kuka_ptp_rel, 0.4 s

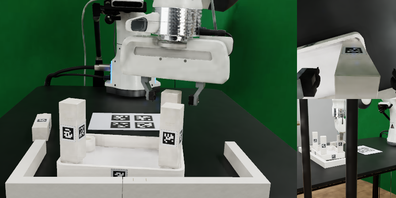R joints 31 21 -26 -133 16 152 62, 521 27 123, -1 0 -100, 45 89 0, 67. Camera 1151 -107 276, -96 14 -24, 13 99 3

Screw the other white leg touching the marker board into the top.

PTP_REL {A1 0.29, A2 -0.01, A3 -0.36, A4 -0.09, A5 0.47, A6 -0.08, A7 3.58}
GRIP(31.2)
